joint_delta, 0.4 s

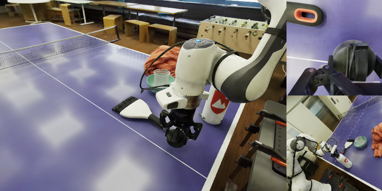R joints -10 34 29 -134 -42 158 -44, 447 216 55, 0 2 -100, -99 -13 0, 68. Camera 328 588 506, 48 -65 -58, -79 -61 2

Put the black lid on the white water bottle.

R258169729361908387318460
